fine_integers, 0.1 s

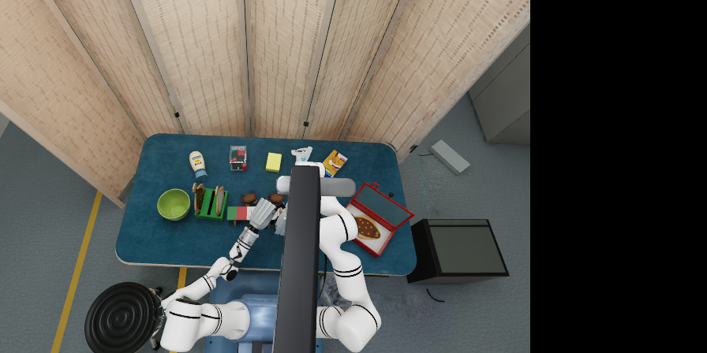R 364 -77 252, 58 -30 -76, -74 20 -64, 23, tips -30 82 134, -35 120 133, -30 80 72, -46 84 67, -64 89 60. L 375 -59 243, 0 -96 -29, 75 -20 64, 6, tips 32 90 129, 38 111 128, 32 81 71, 49 85 65, 66 90 57. Camera 4 31 1297, 45 -1 -89, 2 -100 2
36394,-7741,25211,-15835,21754,-8936,2341,-3030,8172,13406,-3482,11982,13309,-2955,7979,7226,-4643,8350,6658,-6375,8882,5996,37534,-5882,24263,17450,7779,-5787,585,3211,8958,12885,3759,11127,12756,3211,8062,7149,4911,8523,6511,6550,9022,5744

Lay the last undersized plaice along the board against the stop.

35580,-7429,26262,-15846,21772,-8937,3026,-3020,8243,13376,-3472,11900,13277,-2950,7980,7216,-4643,8350,6657,-6374,8882,5996,37534,-5882,24263,17450,7779,-5787,0,3211,8953,12888,3759,11128,12756,3205,8064,7138,4911,8524,6511,6550,9022,5743
